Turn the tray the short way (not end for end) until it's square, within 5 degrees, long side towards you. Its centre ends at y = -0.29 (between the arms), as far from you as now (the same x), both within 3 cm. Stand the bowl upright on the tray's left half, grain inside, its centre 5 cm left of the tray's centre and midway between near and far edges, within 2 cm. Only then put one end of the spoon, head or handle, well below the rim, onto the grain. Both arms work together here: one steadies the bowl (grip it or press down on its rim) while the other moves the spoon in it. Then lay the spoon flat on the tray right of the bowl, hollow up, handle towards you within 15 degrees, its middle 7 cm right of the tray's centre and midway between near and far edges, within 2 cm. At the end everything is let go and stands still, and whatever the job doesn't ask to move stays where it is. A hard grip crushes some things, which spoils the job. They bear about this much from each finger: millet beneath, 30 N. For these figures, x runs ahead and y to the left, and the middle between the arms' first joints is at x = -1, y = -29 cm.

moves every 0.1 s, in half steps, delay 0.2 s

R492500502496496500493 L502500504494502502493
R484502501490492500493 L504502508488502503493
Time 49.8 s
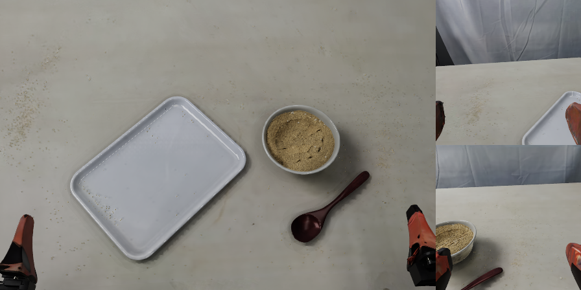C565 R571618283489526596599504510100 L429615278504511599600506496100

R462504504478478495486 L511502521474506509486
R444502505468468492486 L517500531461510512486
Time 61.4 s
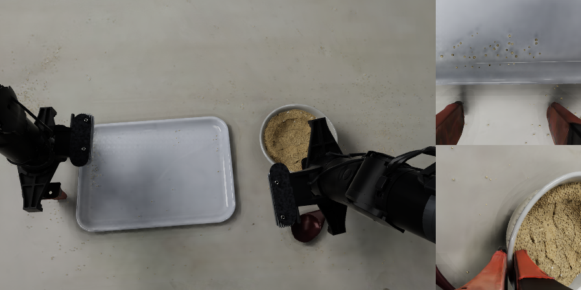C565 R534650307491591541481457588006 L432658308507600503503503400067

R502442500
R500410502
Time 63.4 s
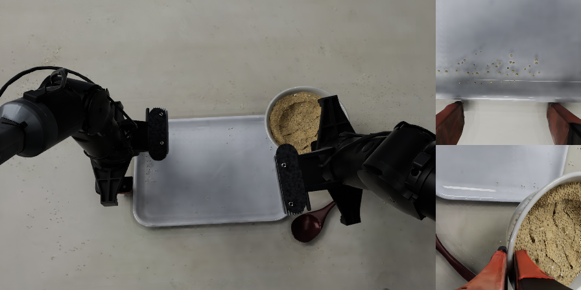C565 R535635306492591541481459589006 L459657311507600504504504400067

L491416486498436464500
L495422484496416450500
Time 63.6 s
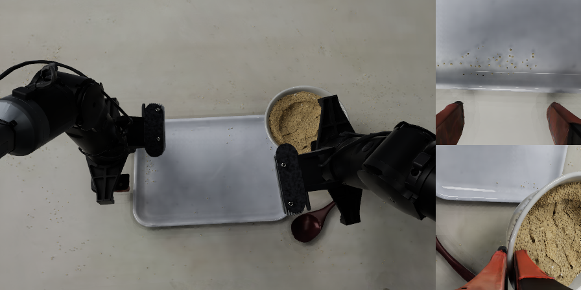C565 R535635306492591541481459589006 L457651310509599505511504401067

R488500497 L497438478493406444493
R476500495 L497448476491404439493
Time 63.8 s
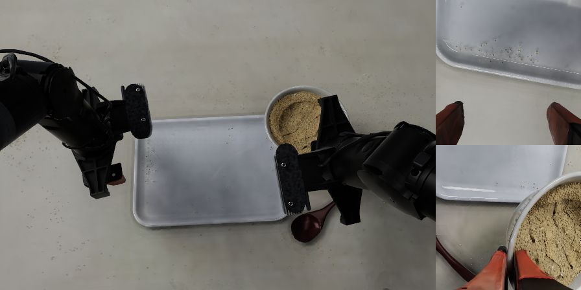C565 R534635306492591541481458589006 L456643310520597510533503406067

R441500487 L499450478489404437486
R413502482 L499446484491402437486
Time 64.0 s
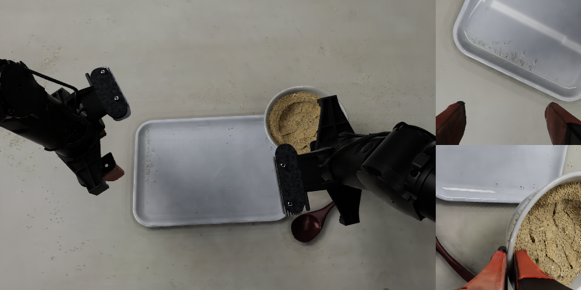C565 R533635306491591541481458589006 L455638308532594515557494418061

R381506474 L501450488493412442486
R363506469 L498454490493422446486
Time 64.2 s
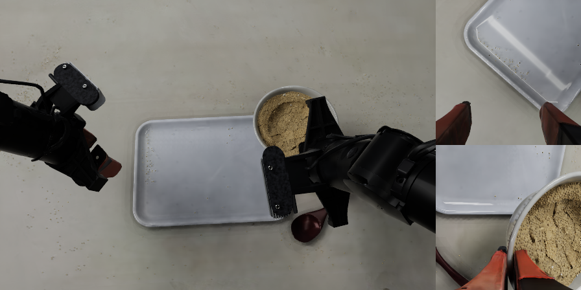C565 R526635305490590542480457588006 L455633306542588524575481437049

R357506467496504496500 L500468494494444460487
R357506467498504494500 L500480496495460470493
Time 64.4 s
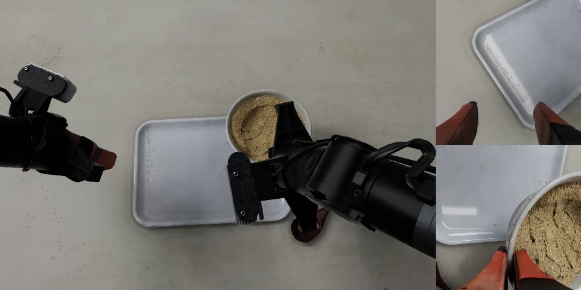C565 R513635303490590542480457588006 L455629305548581533584468457038

R381510470498504492500 L502492498497478484500
R403516475498504492500 L502500498498488492500
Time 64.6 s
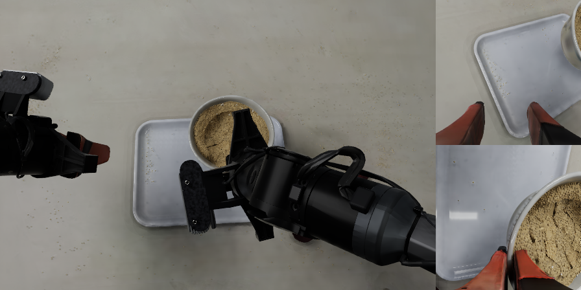C565 R499635300489590541480457588006 L455627304550577539586460468032

R445540483498504490500 L502502498498494496500
R476562493498504490500 L502504496
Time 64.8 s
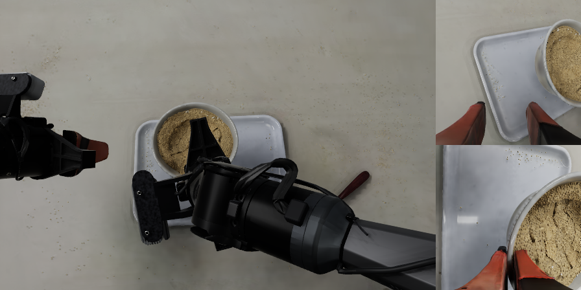C565 R488636297488590541480457588006 L455626305551576541586458471032

R502568500500504490500 L502504496
R510564502500502492500 L502506496
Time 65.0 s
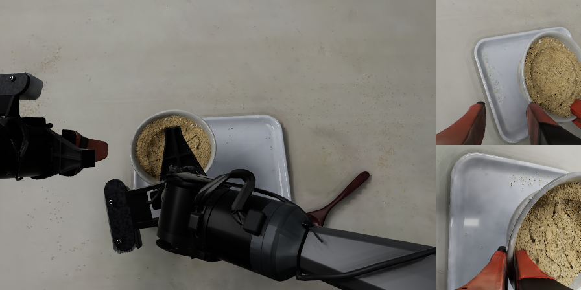C565 R484640296489591541480458589006 L455626305551576541586458471032

R512552503500502494500 L502504498
R512544501500500494500
